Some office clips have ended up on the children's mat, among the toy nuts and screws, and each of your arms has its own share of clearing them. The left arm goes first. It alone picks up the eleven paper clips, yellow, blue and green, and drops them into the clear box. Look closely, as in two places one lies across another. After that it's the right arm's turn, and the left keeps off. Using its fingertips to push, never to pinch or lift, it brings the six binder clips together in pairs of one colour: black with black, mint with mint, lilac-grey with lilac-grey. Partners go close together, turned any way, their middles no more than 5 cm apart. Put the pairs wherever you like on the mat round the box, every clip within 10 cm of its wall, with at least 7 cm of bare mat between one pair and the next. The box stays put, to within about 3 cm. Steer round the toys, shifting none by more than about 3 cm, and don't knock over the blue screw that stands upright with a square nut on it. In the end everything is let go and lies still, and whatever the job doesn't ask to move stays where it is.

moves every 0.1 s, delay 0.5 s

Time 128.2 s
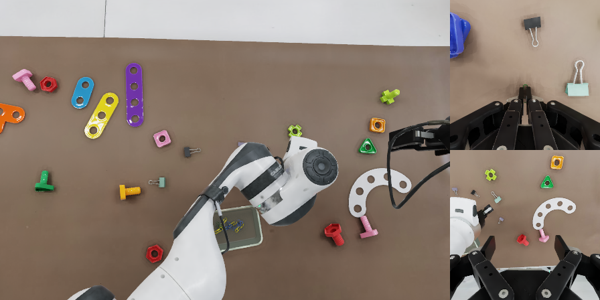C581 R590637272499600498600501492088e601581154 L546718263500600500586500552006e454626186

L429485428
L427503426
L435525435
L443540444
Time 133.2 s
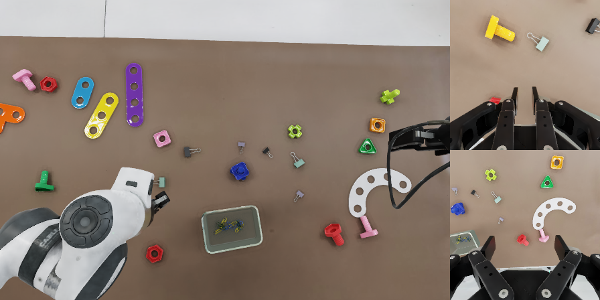C581 R590637272499600498600501492088e601581154 L450688241504600498584498554022e398581142

L423481509501503506500
L434482509501503506500
L456485507500502506500
L472488505500502507500
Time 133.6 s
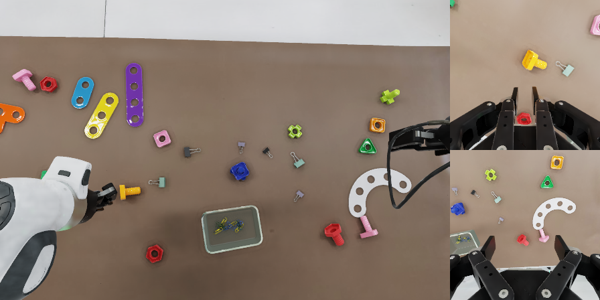C581 R590637272499600498600501492088e601581154 L423682246505600499584496554022e391581135

L482491503500503507500
L486492502500503507500
L486492502500503507500
L486492502499503507500
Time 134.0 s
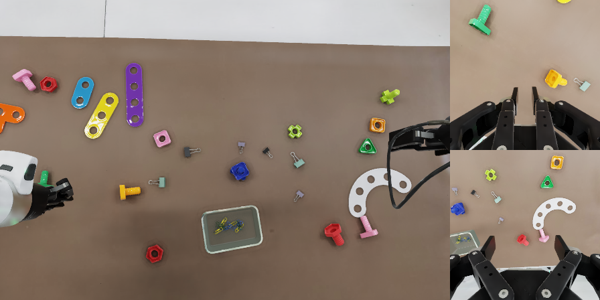C581 R590637272499600498600501492088e601581154 L405679248506600500584495554022e388582132

L489493502500502505500
L493495502500501504500
L496498501
L498500500
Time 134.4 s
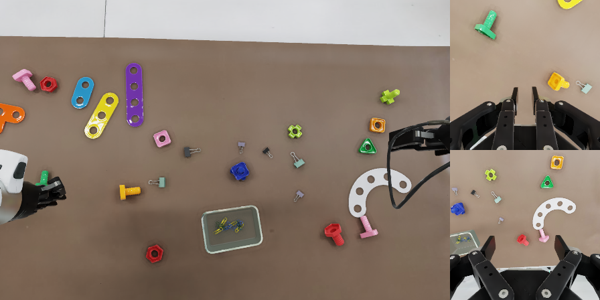C581 R590637272499600498600501492088e601581154 L403678248505600500584496553022e388582132

hold
hold
hold
hold
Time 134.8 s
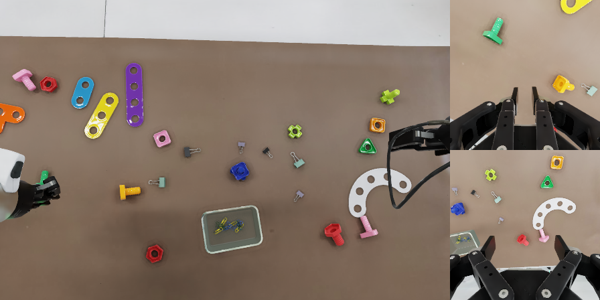C581 R590637272499600498600501492088e601581154 L401676249500600500586500552022e389582132

hold
hold
hold
hold
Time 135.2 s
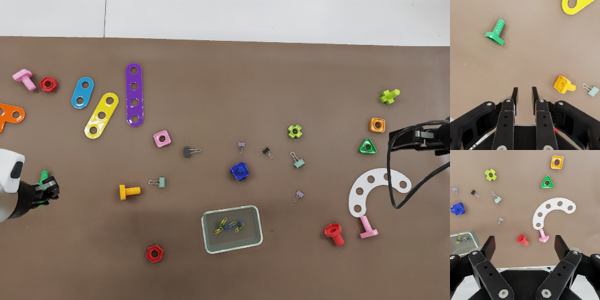C581 R590637272499600498600501492088e601581154 L400676248499600500586501552022e389582132

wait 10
R496513498500498500460
R492526496500496500460
R485550492500487500460
R478569487501478500460
R474583482501466500460
R472590477502458501460
R473591474502452501471
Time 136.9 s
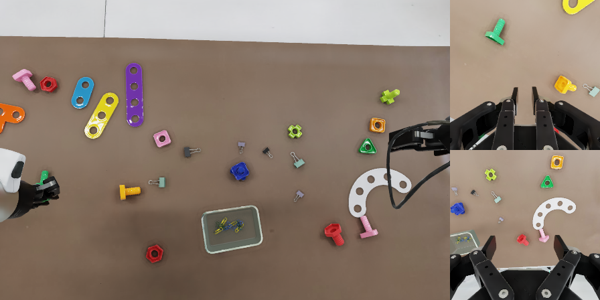C581 R590640272499600498600501493063e601581154 L400677248499600500586501552022e389582132

R474590473502449501486
R474588473502449501500
R473588475502450501500
R473584480502458501500
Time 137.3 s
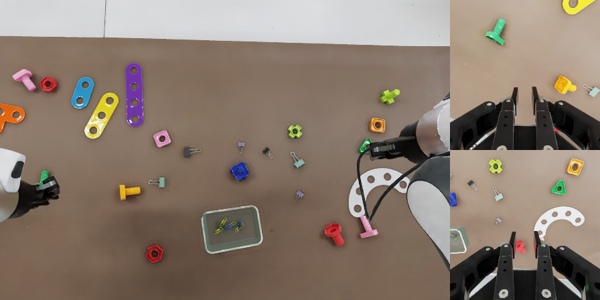C581 R583661270500600497598501520014e600581154 L400677248499600500585501552022e389582132

R474582484501465500500
R478569488501476500500
R482558492500484500500
R489536497500491500500
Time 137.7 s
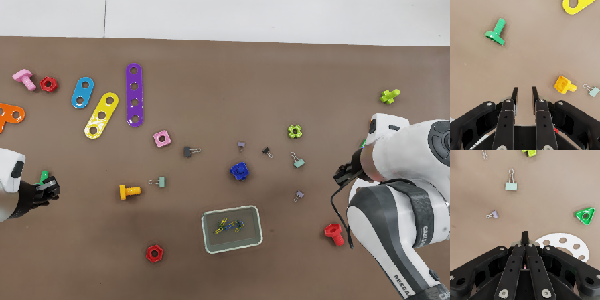C581 R575688263500600499575501566000e598581155 L400677248499600500585501552022e389582132

R495518500501494500500
R498506503501496500500
R500500503501497500500
R500499502
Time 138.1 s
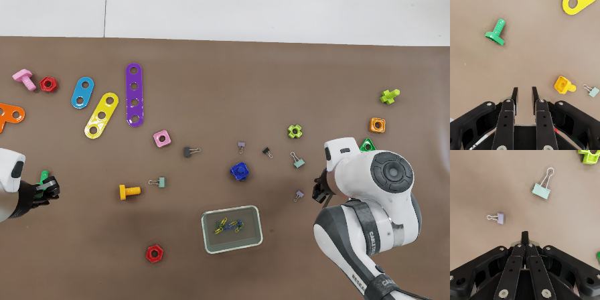C581 R568710258500600499554501584000e596583160 L400676248500600500585500552022e389582132

R500499502
hold
hold
hold
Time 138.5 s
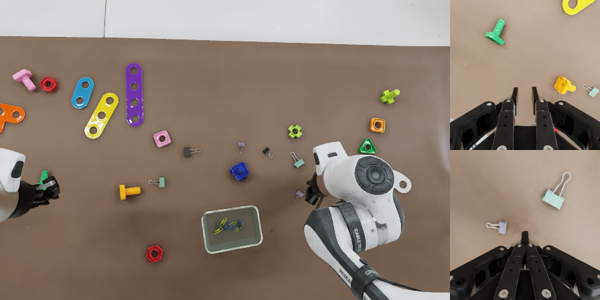C581 R567715258500600499551501586000e595584163 L400676249500600500585500552022e389582132

hold
hold
R498502500
R496504499
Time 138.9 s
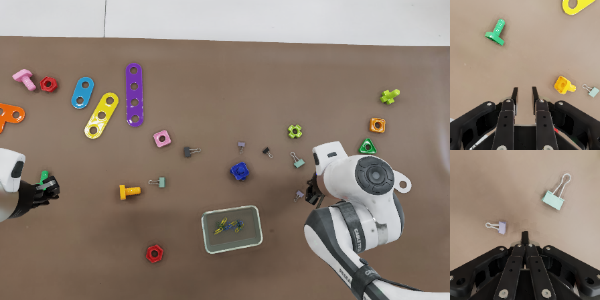C581 R567715258499600499549501587000e595584163 L400676249500600500585500552022e389582132

R496504499
R494506498
R493508497
R494508497
R494510497
R493512497
R494511497
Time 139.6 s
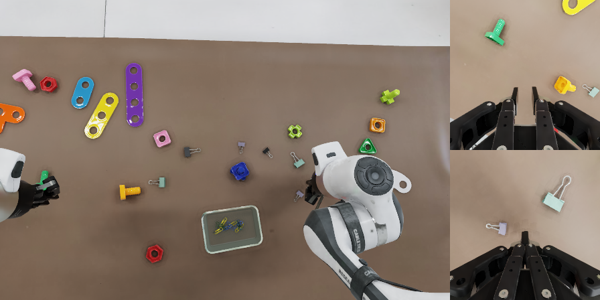C581 R566715258499600500549501587000e595584163 L400676249500600500585500552022e389582132

R496512498
R497512498
R498513499
R498513499500503499500
